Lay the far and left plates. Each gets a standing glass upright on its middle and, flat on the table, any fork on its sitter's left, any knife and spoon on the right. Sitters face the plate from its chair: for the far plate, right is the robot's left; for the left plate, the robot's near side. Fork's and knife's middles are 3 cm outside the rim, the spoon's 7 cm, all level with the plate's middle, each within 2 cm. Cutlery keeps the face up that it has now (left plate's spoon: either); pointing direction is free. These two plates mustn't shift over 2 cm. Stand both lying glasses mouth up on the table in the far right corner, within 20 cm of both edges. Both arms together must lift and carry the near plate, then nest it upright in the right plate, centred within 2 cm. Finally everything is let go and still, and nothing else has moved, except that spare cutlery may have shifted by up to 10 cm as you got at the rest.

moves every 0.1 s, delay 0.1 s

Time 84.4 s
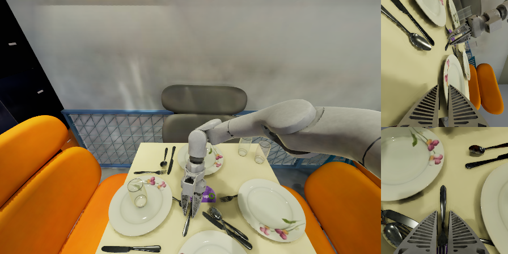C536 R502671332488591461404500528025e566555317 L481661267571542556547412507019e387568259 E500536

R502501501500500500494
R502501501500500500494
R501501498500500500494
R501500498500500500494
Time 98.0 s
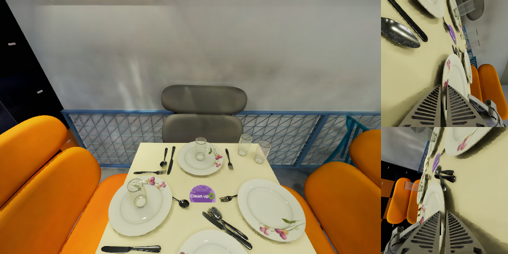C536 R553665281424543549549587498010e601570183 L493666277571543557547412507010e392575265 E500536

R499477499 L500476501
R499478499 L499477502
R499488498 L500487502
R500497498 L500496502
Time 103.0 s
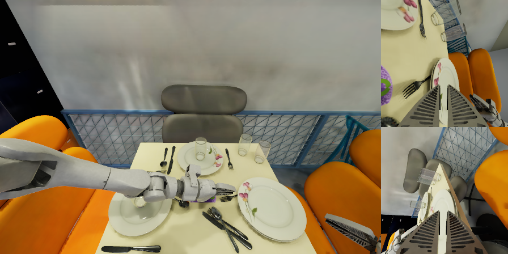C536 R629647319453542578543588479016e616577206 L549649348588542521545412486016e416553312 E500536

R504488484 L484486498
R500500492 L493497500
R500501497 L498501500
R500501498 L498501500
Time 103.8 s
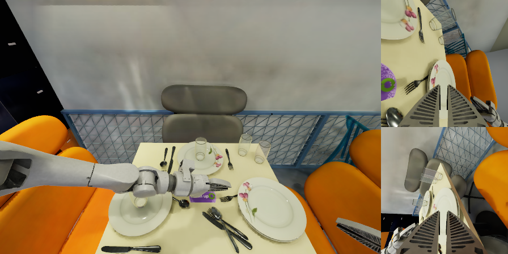C536 R630643314453543577543587478016e617572202 L544644348588542522545412486016e408549308 E500536

hold
hold
hold
hold
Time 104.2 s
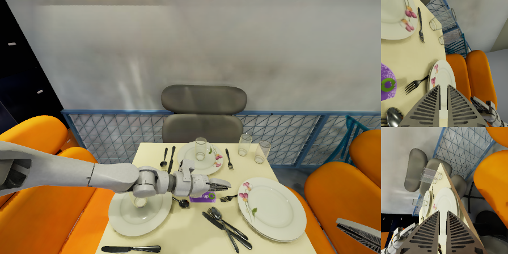C536 R630643314453543577543587477016e617572202 L544644348588542522546412486016e408549308 E500536

hold
hold
hold
hold
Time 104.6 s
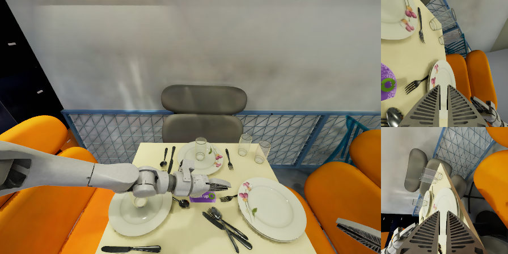C536 R630643314453543577543587477015e617572202 L544644348588542522546412486016e408549308 E500536

hold
hold
hold
hold
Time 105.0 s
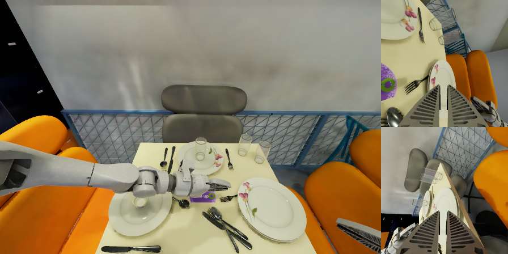C536 R630643314453543577543587477015e617572202 L544644348588542522546412486016e408549308 E500536

done
